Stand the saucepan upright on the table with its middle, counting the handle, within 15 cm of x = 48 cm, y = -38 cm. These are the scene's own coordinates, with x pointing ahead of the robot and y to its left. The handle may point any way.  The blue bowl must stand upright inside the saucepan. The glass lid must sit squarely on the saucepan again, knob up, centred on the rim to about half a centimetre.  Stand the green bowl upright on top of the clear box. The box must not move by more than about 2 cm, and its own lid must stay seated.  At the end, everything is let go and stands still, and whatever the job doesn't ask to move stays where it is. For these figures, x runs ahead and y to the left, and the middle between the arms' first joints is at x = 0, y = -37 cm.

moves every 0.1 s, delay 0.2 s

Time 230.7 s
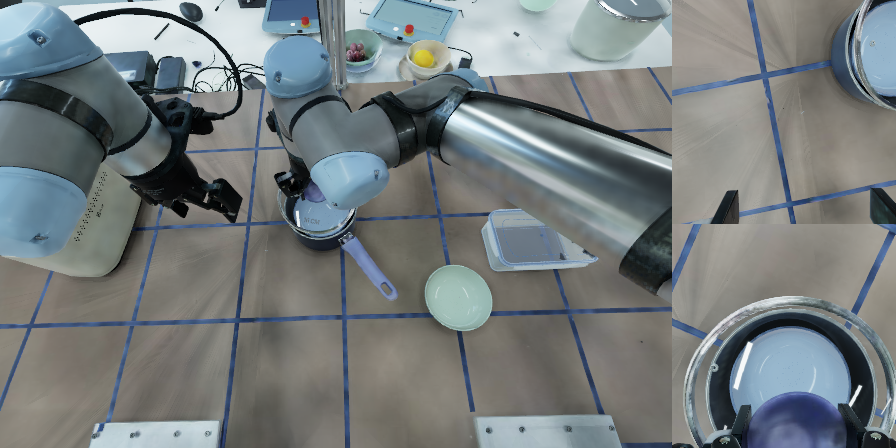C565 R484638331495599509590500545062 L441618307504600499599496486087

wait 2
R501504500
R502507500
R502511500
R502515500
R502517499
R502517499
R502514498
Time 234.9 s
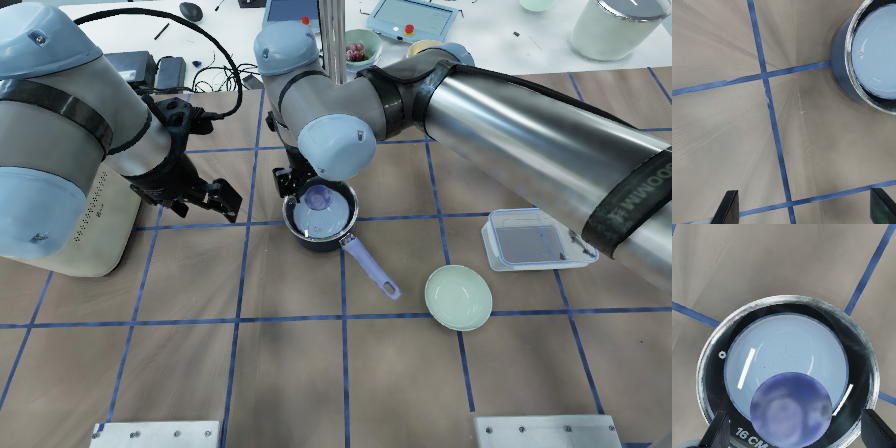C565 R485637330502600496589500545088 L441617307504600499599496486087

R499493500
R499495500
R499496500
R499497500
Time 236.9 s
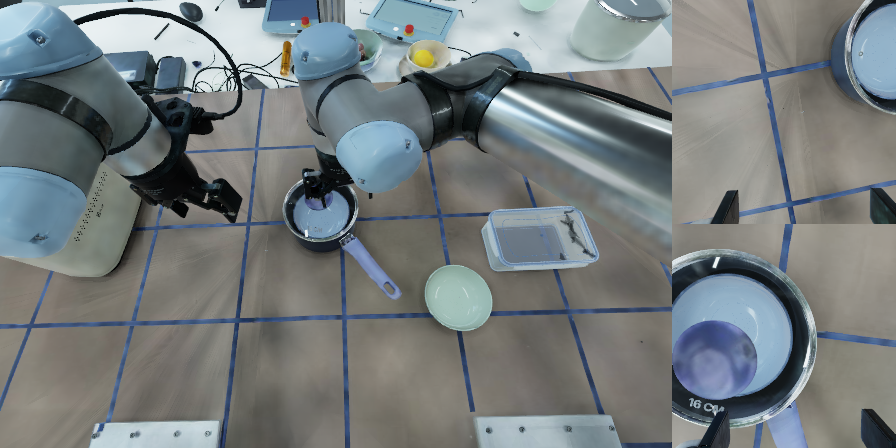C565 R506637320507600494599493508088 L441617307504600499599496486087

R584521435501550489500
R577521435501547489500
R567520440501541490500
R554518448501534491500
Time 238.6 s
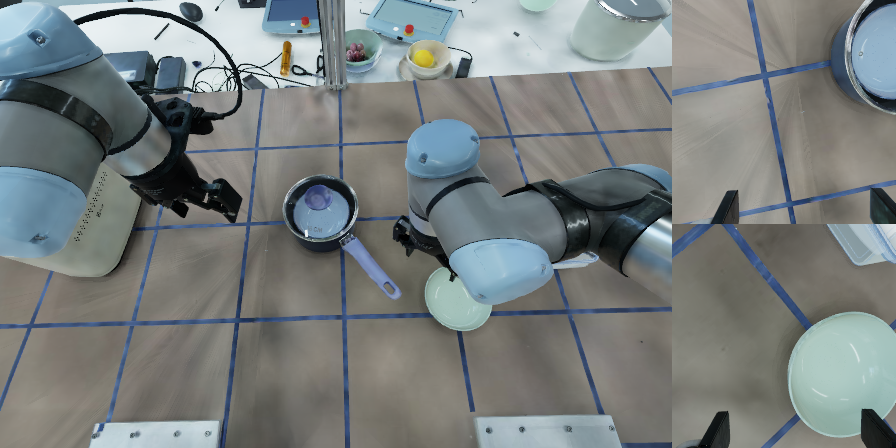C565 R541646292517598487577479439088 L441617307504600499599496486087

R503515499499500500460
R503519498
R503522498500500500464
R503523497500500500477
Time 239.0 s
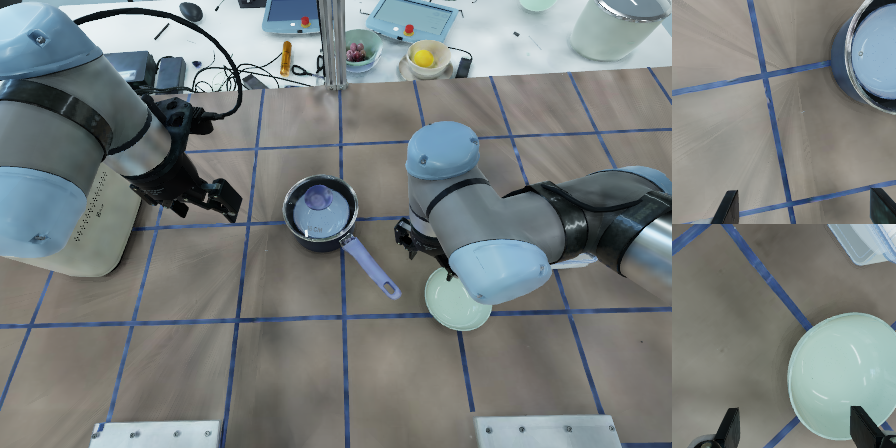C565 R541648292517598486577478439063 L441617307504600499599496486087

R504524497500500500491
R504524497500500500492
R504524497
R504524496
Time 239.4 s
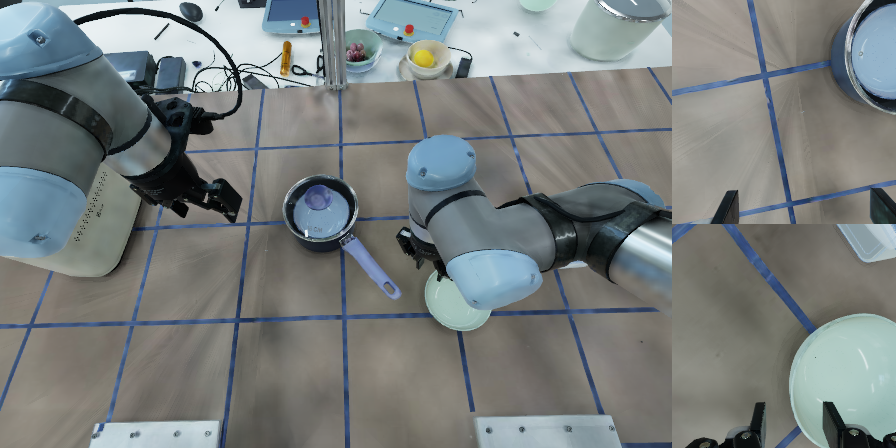C565 R542653291517598487576479439040 L441617307504600499599496486087

R504524496
R504524496
R504522497
R503520497
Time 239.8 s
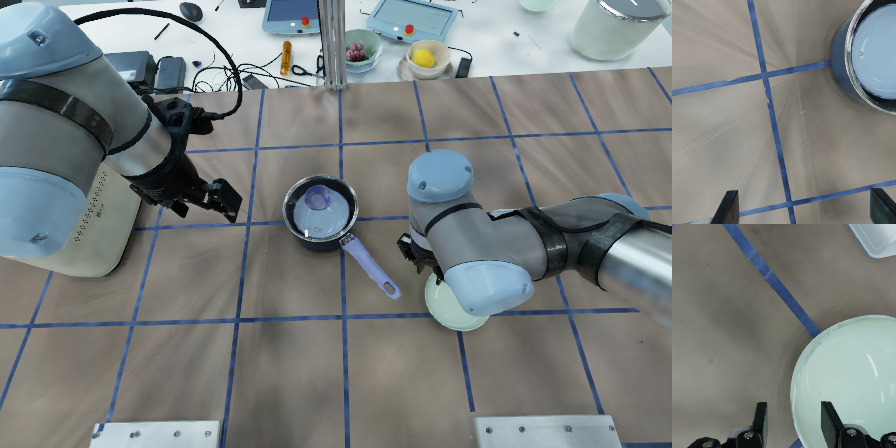C565 R543659291517598487576479439040 L441617307504600499599496486087

R502515498
R502510498
R501506499500500500461
R501504499500500500461
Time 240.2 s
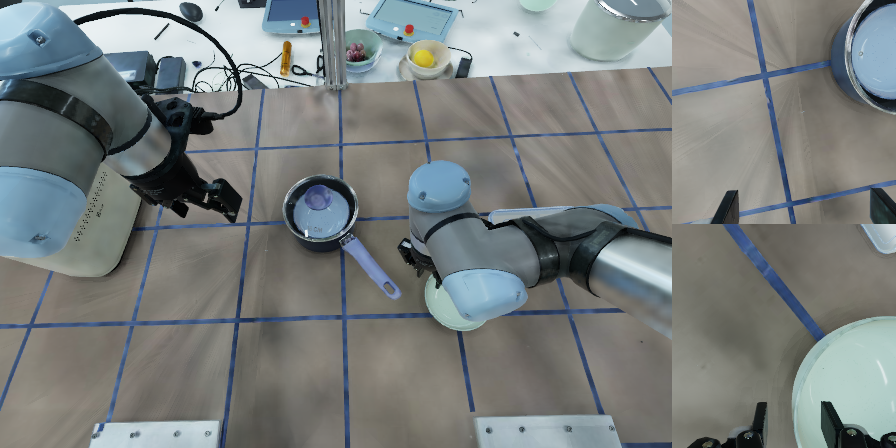C565 R544663290517598487576479439040 L441617307504600499599496486087

R500503499499500500461
hold
R500501500499500500472
R500500500500500500486
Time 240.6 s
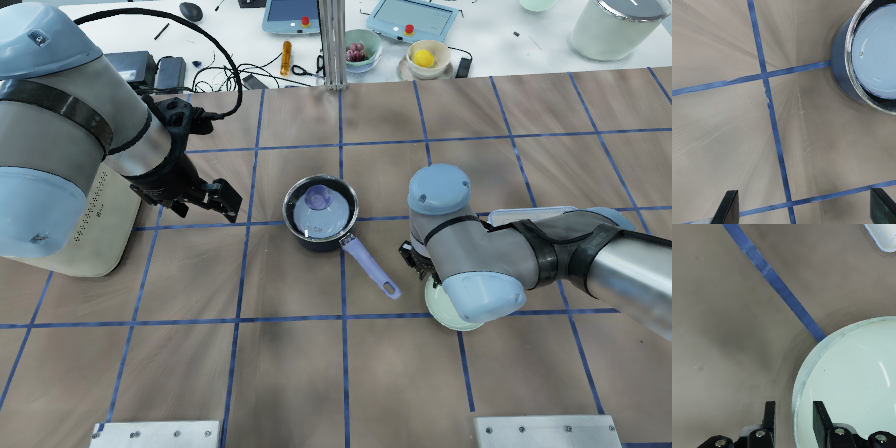C565 R544664290517598487576479439015 L441618307504600499599496486087

hold
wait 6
R500493500
R500486500
R503475501
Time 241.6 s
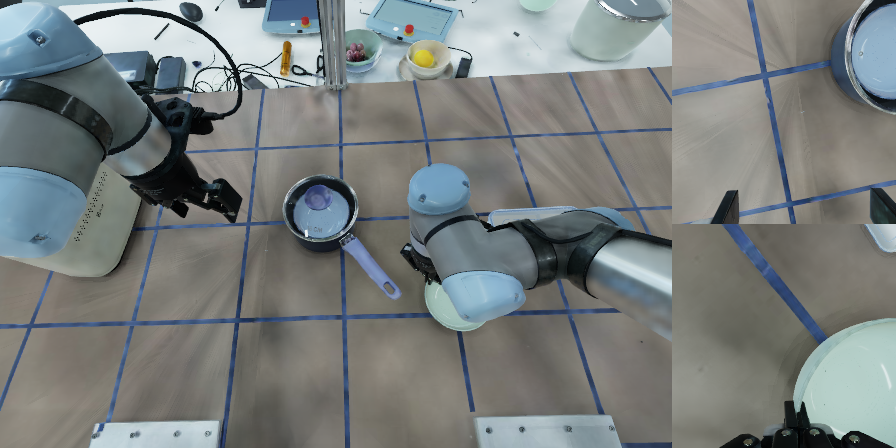C565 R544664290517598487576479439003 L441618307504600499599496486087

R506467504
R516457511
R525451517
R532448521
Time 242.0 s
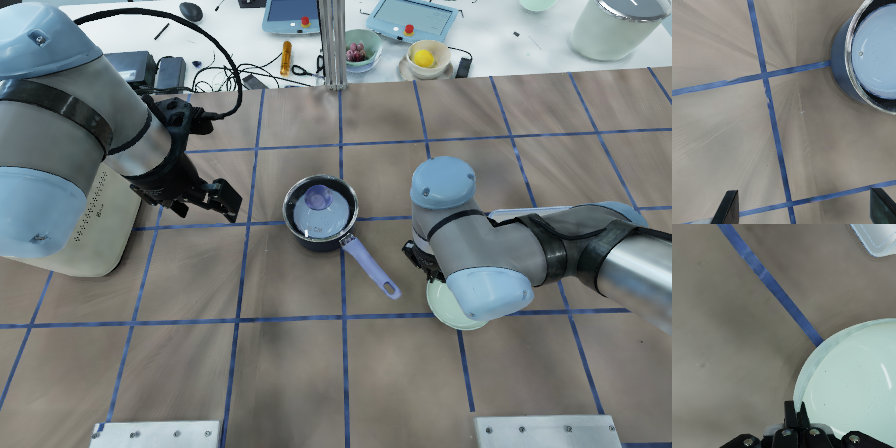C565 R545658291516598487576479439003 L441618307504600499599496486087

R536447524
R533454521
R528462518
R520474512
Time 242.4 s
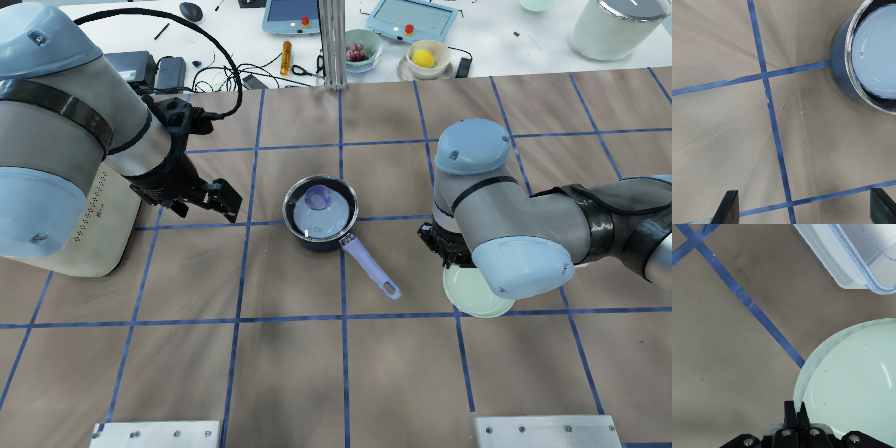C565 R552646296516598487576479439003 L441618307504600499599496486087

R512484507
R507491504
R504496502
R502498501
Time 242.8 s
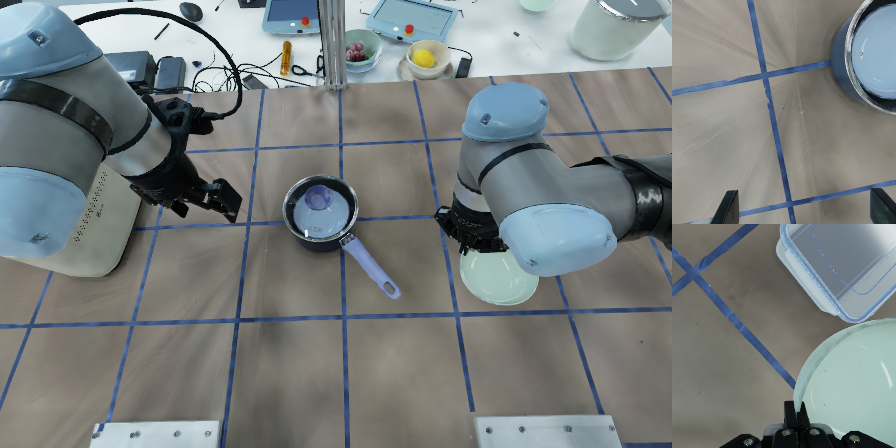C565 R556640298516598487576479439003 L441618307504600499599496486087

hold
hold
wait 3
R518500517
R563499551
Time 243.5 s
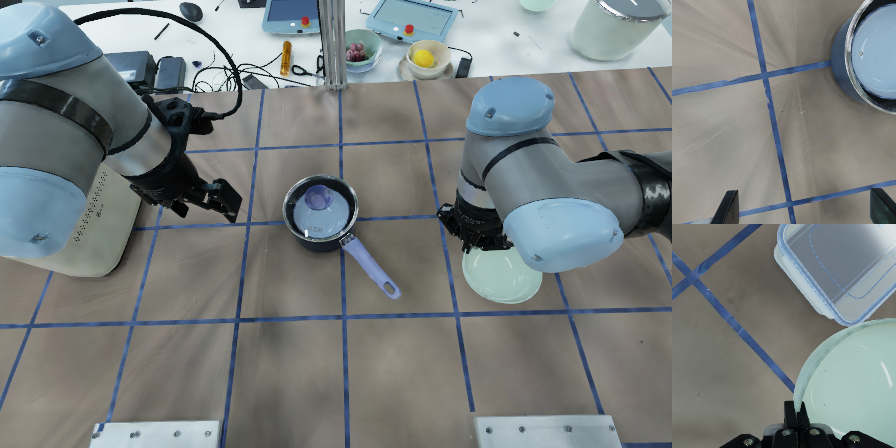C565 R557639299517598487576479439003 L441618307504600499599496486087

R611498580
R603499573
R606499566
R575500542
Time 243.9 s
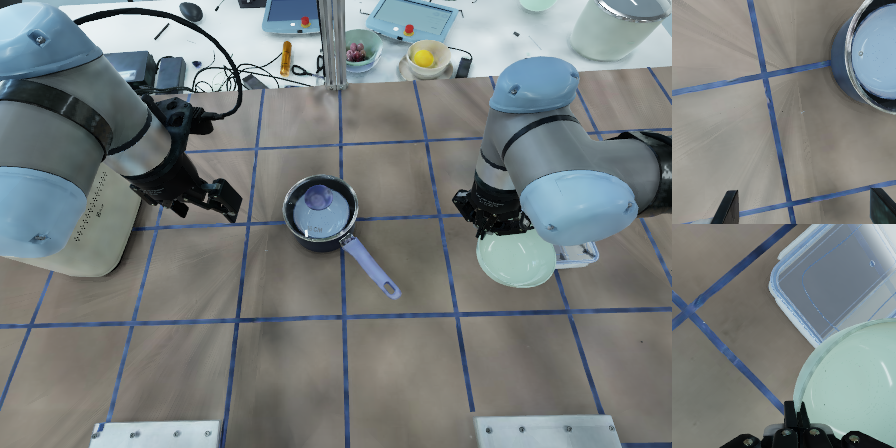C565 R568638308517598487576479439003 L441618307504600499599496486087

R550501526
R528501514
R514501507
R506501503
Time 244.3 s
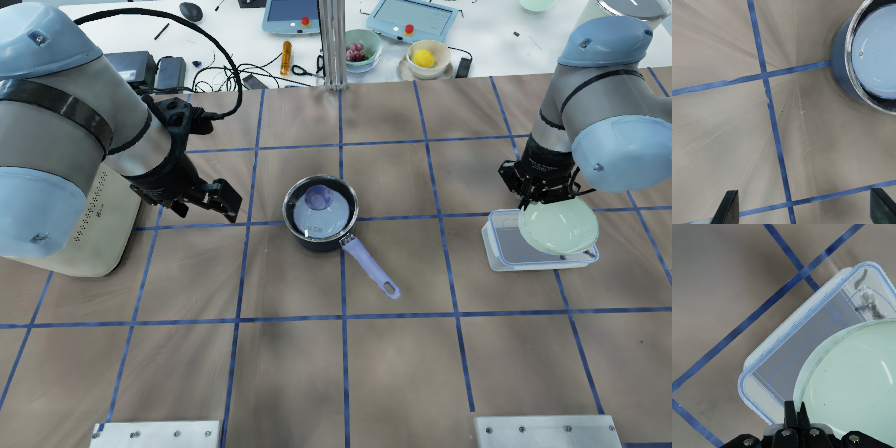C565 R590638321517598487576479439003 L441618307504600499599496486087

R503501502
hold
hold
hold
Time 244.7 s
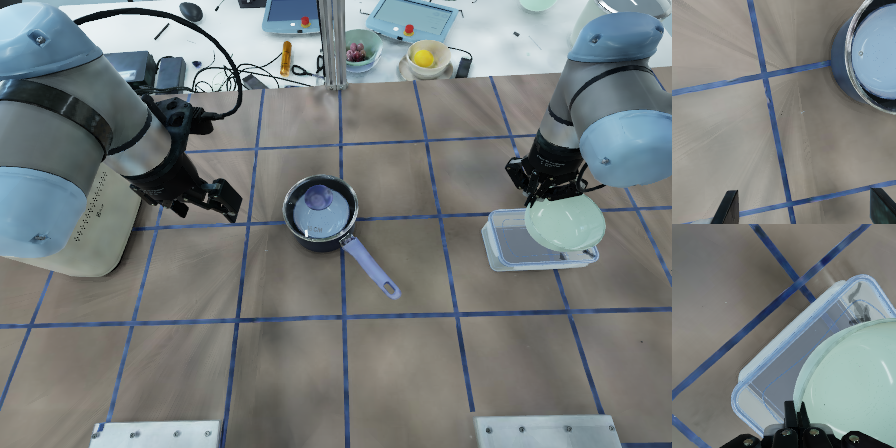C565 R591638322517598487576479439003 L441618307504600499599496486087

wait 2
R499504499
R499508499
R499512499
R499516499
R499516499
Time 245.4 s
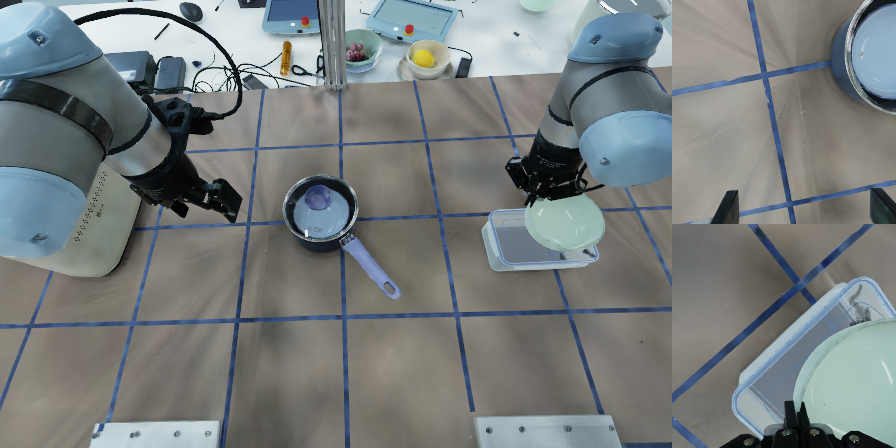C565 R591639322517598487576479439003 L441618307504600499599496486087

R499515499
R499512499
R499510499
R499507499
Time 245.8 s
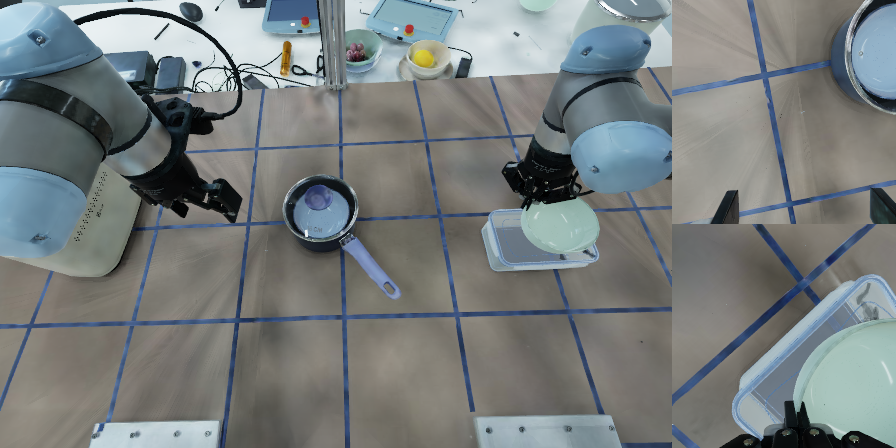C565 R591643322517598487576479439003 L441618307504600499599496486087

R499505499
R500503499499500500529
R500502499499500500529
R500501499499500500529
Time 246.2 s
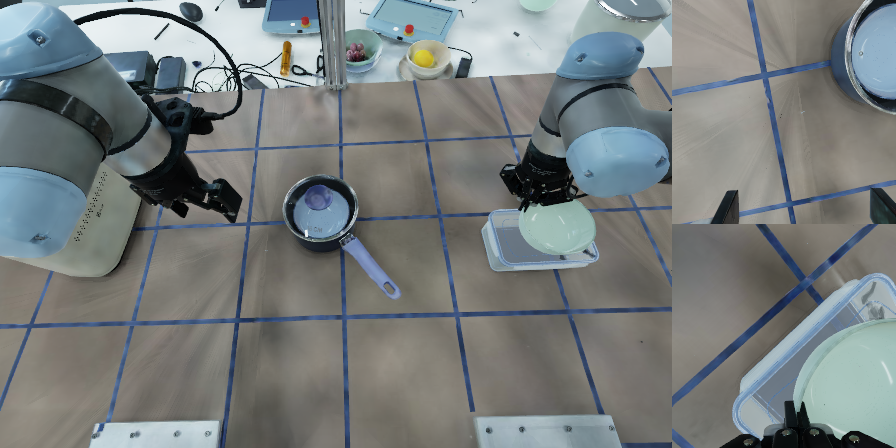C565 R591644322517598487576479439003 L441618307504600499599496486087

R500501499500500500529
R500500499500500500518
hold
hold
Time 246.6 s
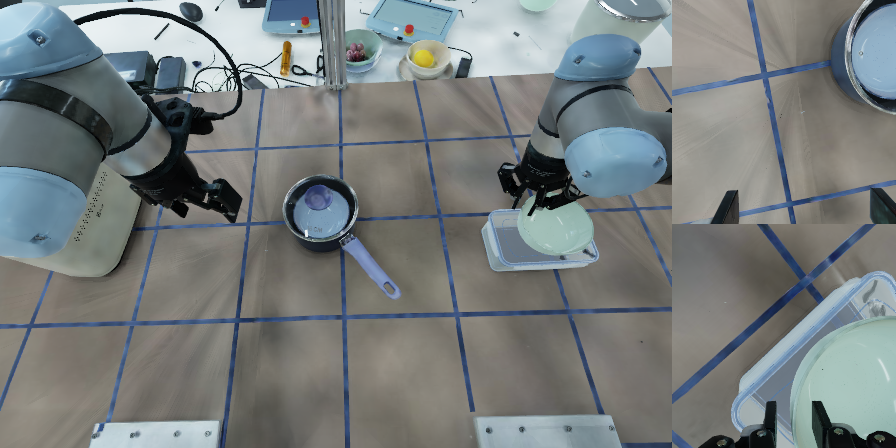C565 R591645322517598486576478439030 L441618307504600499599496486087

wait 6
R498492501
R497484502
R495470504500500500540
R493459506500500500540
R490447508500500500540
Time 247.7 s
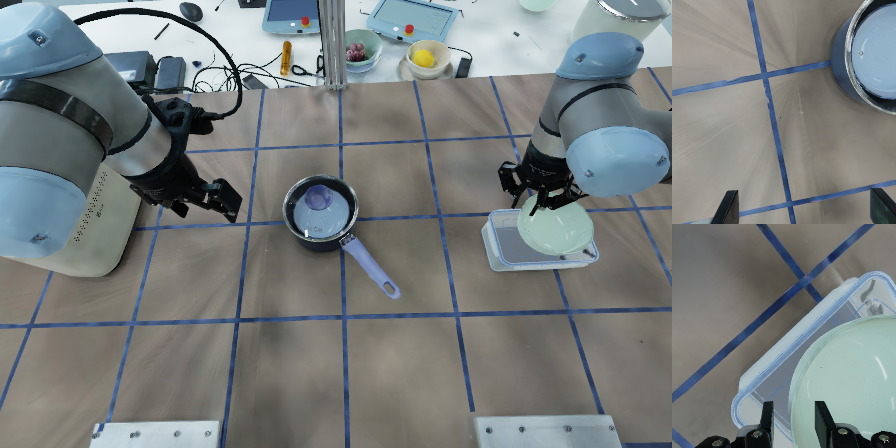C565 R591643322517598486576479439032 L441618307504600499599496486087

R489439509500500500540
R489444508500500500540
R491450507500500500532
R493465505500500500518
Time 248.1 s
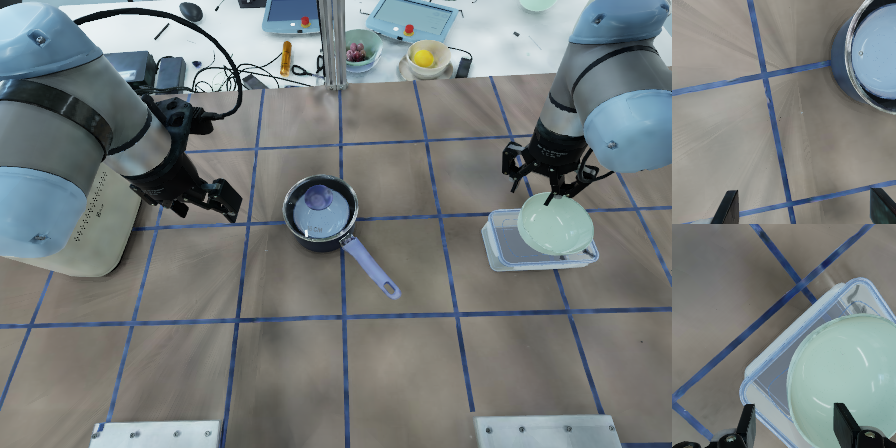C565 R589630324517598487576478439071 L441618307504600499599496486087

R496478503500500500517
R497488502500500500508
R498494501
R499497501
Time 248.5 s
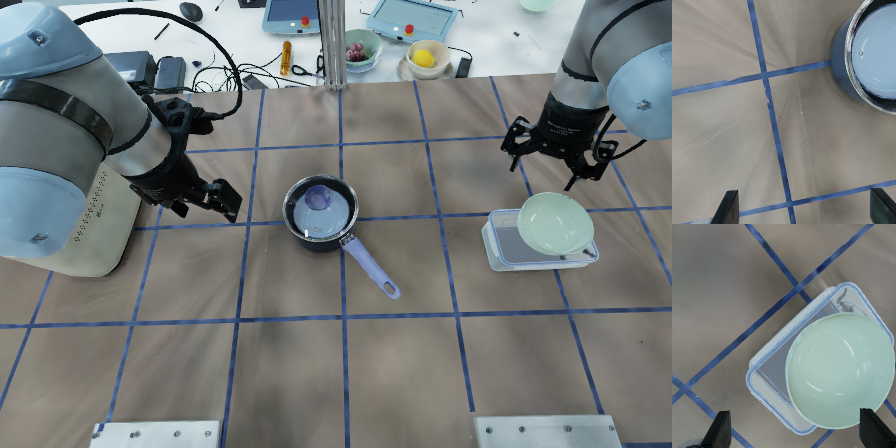C565 R587622325517598487576478439088 L441618307504600499599496486087

R499498500
hold
hold
hold
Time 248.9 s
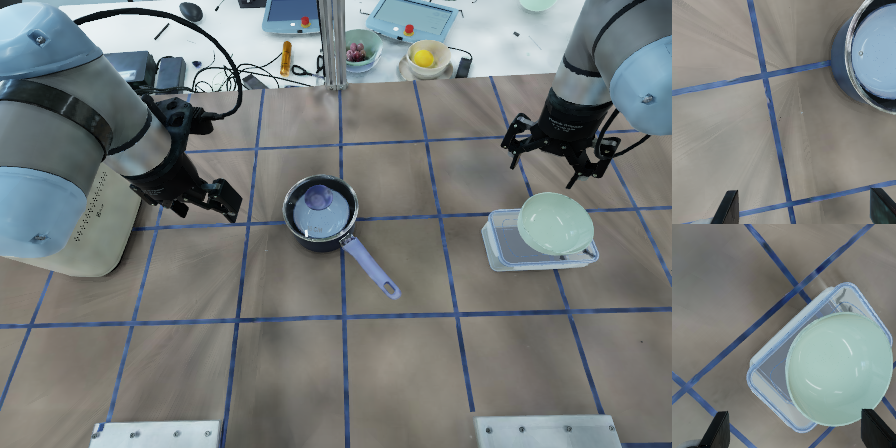C565 R587622325517598487576478439088 L441618307504600499599496486087

hold
hold
hold
hold
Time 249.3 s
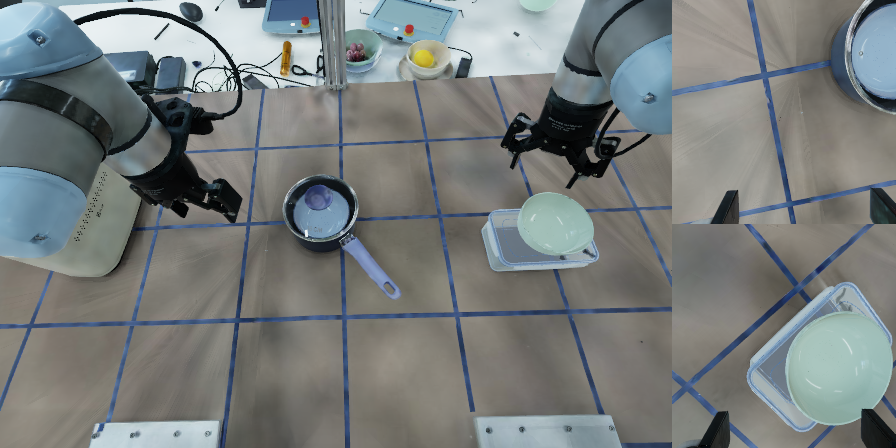C565 R587621325517598487576478439088 L441618307504600499599496486087

hold
hold
hold
hold
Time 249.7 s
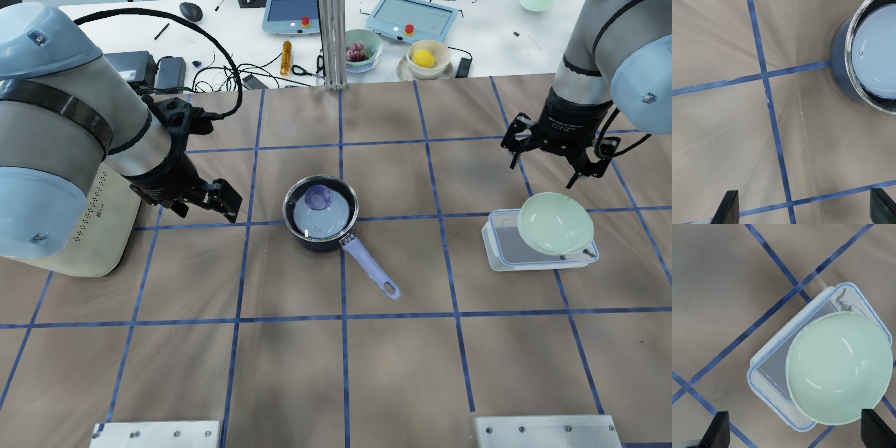C565 R587621325517598487576478439088 L441618307504600499599496486087

hold
hold
hold
hold
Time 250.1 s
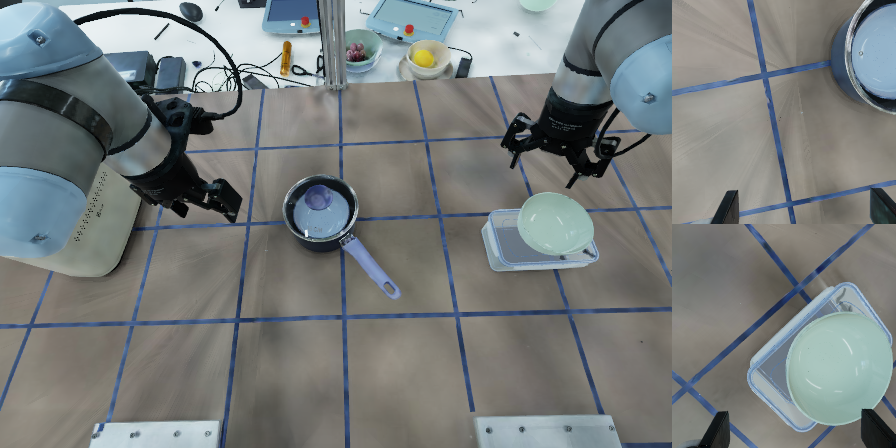C565 R587621325517598487576478439088 L441618307504600499599496486087

done
